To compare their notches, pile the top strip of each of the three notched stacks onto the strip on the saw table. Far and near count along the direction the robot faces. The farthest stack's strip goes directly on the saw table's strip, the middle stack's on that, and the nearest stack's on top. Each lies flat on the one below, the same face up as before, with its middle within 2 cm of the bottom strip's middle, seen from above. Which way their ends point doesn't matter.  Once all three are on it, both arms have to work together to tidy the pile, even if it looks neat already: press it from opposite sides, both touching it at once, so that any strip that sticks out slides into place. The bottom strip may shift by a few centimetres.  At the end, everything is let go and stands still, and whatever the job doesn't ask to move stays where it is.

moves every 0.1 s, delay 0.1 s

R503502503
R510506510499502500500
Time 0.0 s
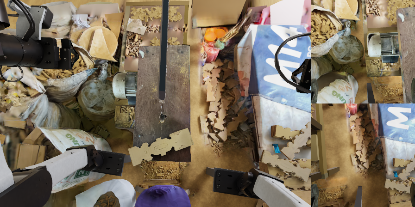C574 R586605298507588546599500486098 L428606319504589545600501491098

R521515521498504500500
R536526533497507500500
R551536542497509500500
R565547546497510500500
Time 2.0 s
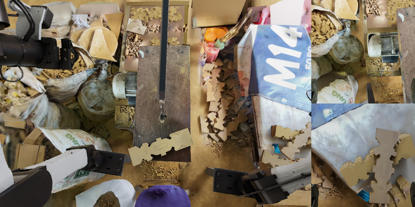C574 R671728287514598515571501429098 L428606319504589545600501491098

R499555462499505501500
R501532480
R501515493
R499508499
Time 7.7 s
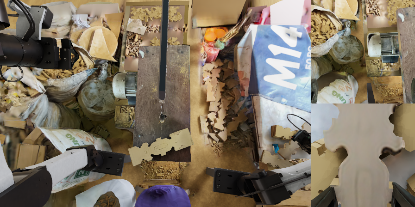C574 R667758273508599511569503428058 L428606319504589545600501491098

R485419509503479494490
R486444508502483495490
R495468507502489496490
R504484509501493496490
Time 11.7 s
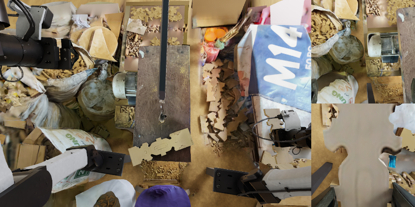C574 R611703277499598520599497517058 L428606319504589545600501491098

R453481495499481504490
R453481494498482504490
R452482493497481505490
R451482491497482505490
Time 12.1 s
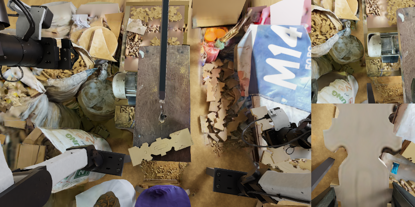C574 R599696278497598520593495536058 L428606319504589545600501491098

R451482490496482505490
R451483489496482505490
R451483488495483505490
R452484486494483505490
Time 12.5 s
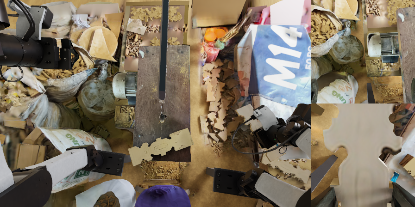C574 R586688279493598521583494555058 L428606319504589545600501491098

R452484485494484505490
R454484485493485504490
R455484485493486504490
R457483485494487503490
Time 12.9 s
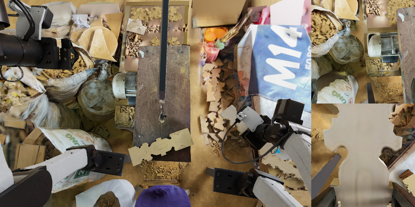C574 R571682277488598517569496572058 L428606319504589545600501491098

R460480488495488502490
R461479491496488501490
R462479492496488501490
R464481491496489500490
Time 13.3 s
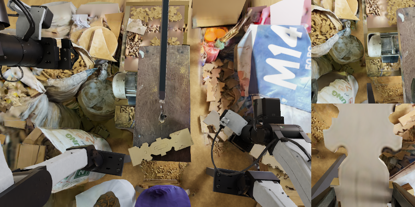C574 R556677275483598513553498585058 L428606319504589545600501491098

R464483489496489499490
R463484489497488499490
R465486490497489499490
R465488492498489499490
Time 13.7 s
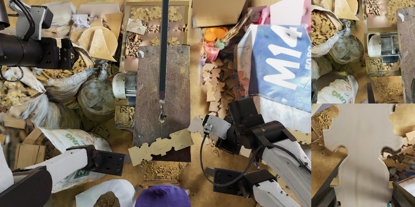C574 R544672272481598509537499593058 L428606319504589545600501491098

R463490493498489498490
R463492493498489498490
R462493494498488498490
R461493495499488498490
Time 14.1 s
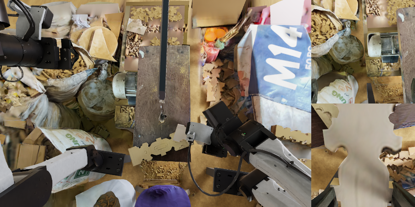C574 R530669268480598503518500598058 L428606319504589545600501491098

R462493496500488498490
R461494496501488499490
R460495497501487500490
R457497497501486500490
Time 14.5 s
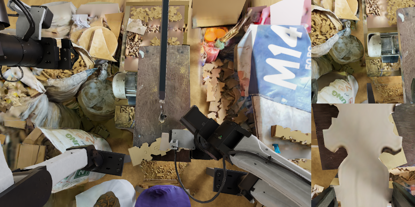C574 R518668264481598499500501600058 L428606319504589545600501491098

R455497498501485500490
R453500499501484500490
R456502500501484500490
R468503501501488501490
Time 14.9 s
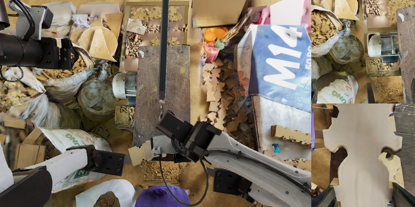C574 R506668262482598496485501599058 L428606319504589545600501491098

R474506501501489501490
R478508501501490501490
R477510501500490500490
R481511501500491501490
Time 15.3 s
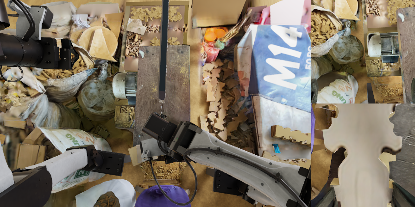C574 R498670262483598495475501597058 L428606319504589545600501491098

R484510502500493501490
R487509501500494502490
R489509501500495501490
R490509501500496501490
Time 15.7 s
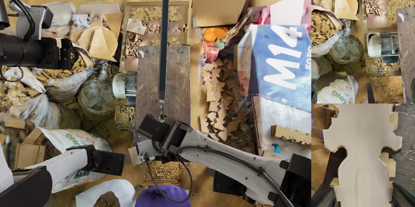C574 R495673262483598494469500595058 L428606319504589545600501491098

R492510500
R494510500
R496510500
R498510499
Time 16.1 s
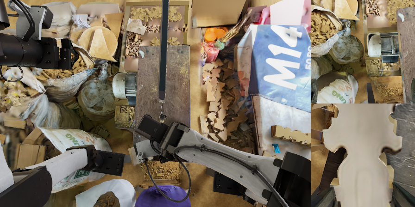C574 R493674262482598495468499595058 L428606319504589545600501491098

R500510498
R501509498
R502509497
R502509497498499498490
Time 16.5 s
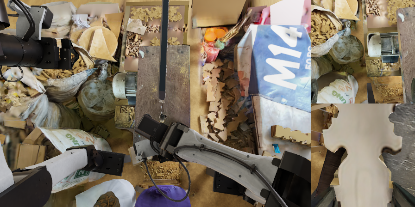C574 R493674263481598495467498595058 L428606319504589545600501491098

R502509497498499498490
R502507497
R501506498
R501506498
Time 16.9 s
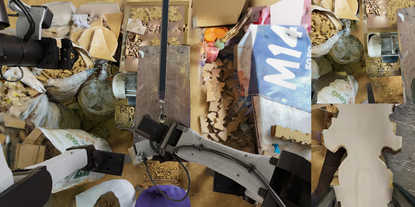C574 R493675262482598495467499594058 L428606319504589545600501491098

R501505498
R501503498
R501502499
hold
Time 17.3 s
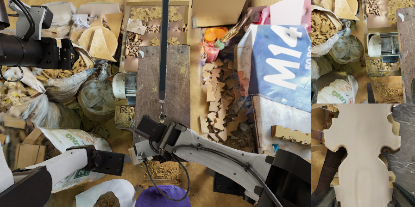C574 R493676262482598494466500594058 L428606319504589545600501491098

hold
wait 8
R501501499499500500528
R501501499499500500528
R500500499500500500523
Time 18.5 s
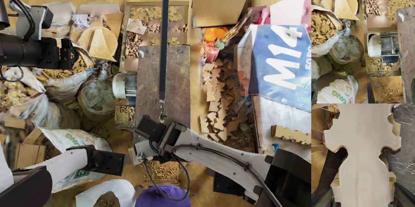C574 R493678261483598492466502594084 L428606319504589545600501491098

R498495503
R497493505503501501500
R497493506503501501500
R499484506503503501500
R501474506503504501500
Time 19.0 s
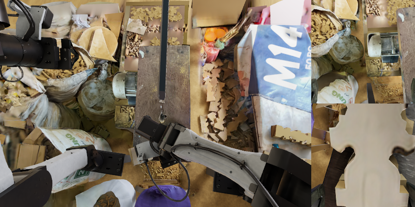C574 R494678261484598491466503594084 L428606319504589545600501491098

R511465508503512501500
R521462508502520501500
R534473509501526500500
R543486508500529498500
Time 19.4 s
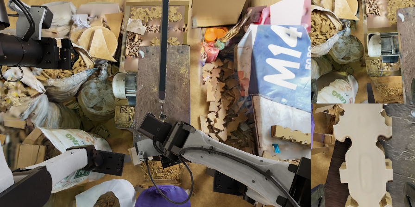C574 R496667263478597497478498597084 L428606319504589545600501491098

R551502506498530496500
R551509505498531496500
R549512507499531497500
R546512508500530498500
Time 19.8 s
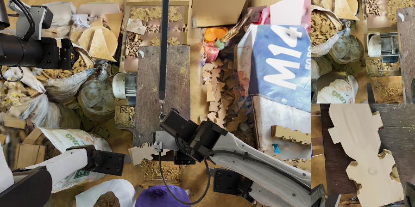C574 R512668264480598500507501600084 L428606319504589545600501491098

R530508507501522499500
R529509508501521499500
R531512509502523500500
R527511508502519500500
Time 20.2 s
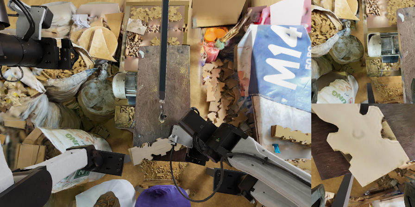C574 R522671266482598503526501597084 L428606319504589545600501491098

R528512508502520500500
R530513511502522500500
R526511510502519500500
R528513510502520500500
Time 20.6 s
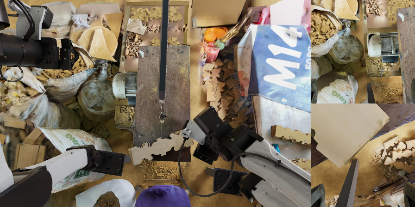C574 R534676267484599507549502587084 L428606319504589545600501491098

R529514512503521500500
R537519513502526500500
R539520513502527500500
R538520514503527500500
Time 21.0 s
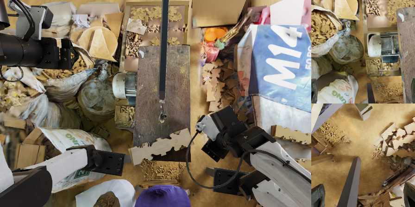C574 R544681270487599510568502573084 L428606319504589545600501491098

R537520515503526500500
R537520514504526500500
R538522513503526499500
R539523510503525499500
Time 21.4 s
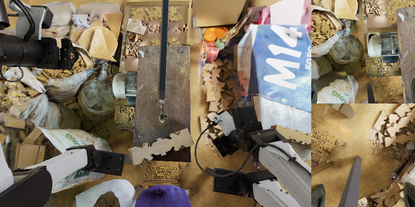C574 R557688272490599514587502550084 L428606319504589545600501491098

R539522510503525499500
R540522508504525499500
R540521506504525498500
R540522503504524498500
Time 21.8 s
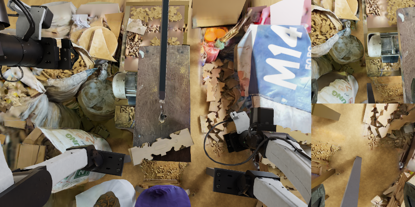C574 R569695272494599515598502522084 L428606319504589545600501491098

R540522502504524498500
R541522500504524498500
R541521499504524497500
R541520498504523497500
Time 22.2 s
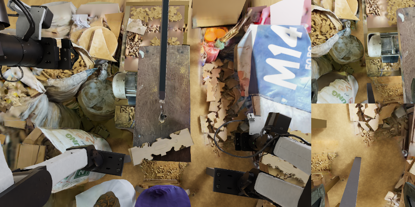C574 R580702270498599515600503496084 L428606319504589545600501491098

R541520496504523496500
R542521494504524496500
R543521493503524496500
R544520492503525496500
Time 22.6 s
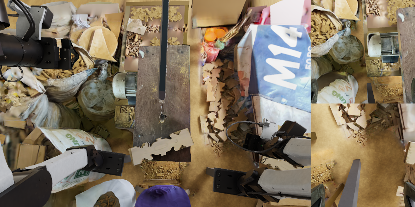C574 R591709266502599515595503469084 L428606319504589545600501491098

R546519494503525495500
R535512499503518495500
R534513496502518495500
R535515491502521496500
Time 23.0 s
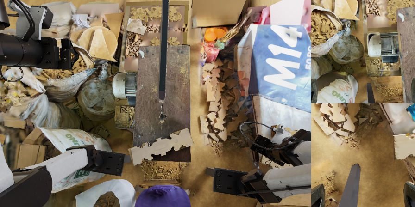C574 R603715263507599516585502447084 L428606319504589545600501491098

R528513490501518497500
R530514488500520497500
R532516488500521497500
R526514490499517498500
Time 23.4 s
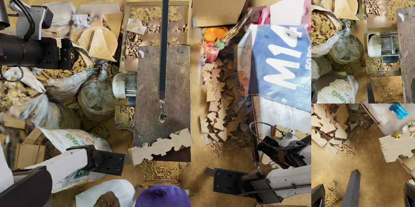C574 R611720260511598515573502432084 L428606319504589545600501491098

R529516486499520498500
R530517485499522499500
R523515487499518499500
R523515485499520499500
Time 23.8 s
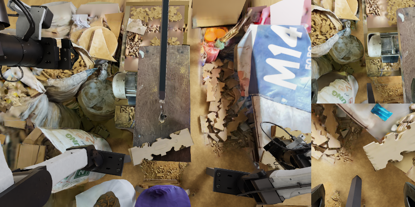C574 R621725256515598512559501419084 L428606319504589545600501491098

R520514486499518500500
R521516486499519500500
R515511488499515500500
R510510489498513500500
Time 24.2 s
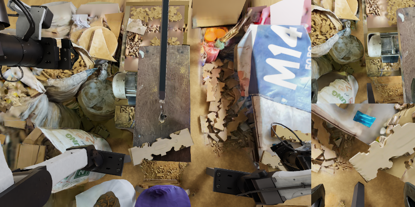C574 R628728254517598511546502411084 L428606319504589545600501491098

R507510490498511501500
R509511489498511501500
R508509489498511501500
R505509489498510501500
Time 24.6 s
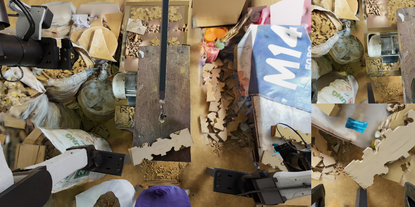C574 R632730253519598510538502408084 L428606319504589545600501491098

R503509490498509502500
R502510489498509502500
R502509490498509502500
R500508491498507502500
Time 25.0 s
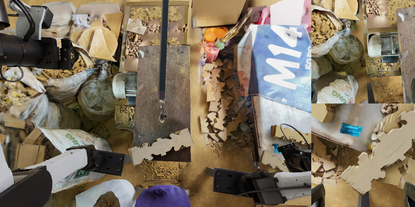C574 R634731252519598509533502406084 L428606319504589545600501491098

R498506492497505502500
R497505493497504502500
R496505493497504501500
R496505493498503501500
